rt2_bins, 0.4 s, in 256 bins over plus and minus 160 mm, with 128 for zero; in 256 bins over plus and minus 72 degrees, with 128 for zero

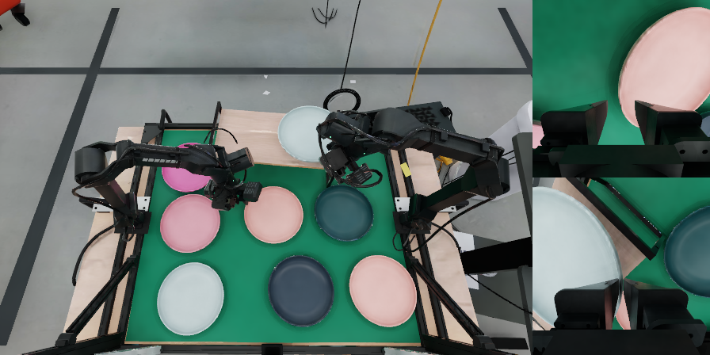R 132 -171 225, 30 22 -93, -76 -54 -37, 4. L 48 99 65, -25 -33 -91, -21 -90 38, 30. Camera -238 11 906, 41 1 -91, 1 -100 -1

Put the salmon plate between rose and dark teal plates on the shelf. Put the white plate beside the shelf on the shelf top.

0 128 129 125 128 128 128 255 127 128 125 128 128 128 159
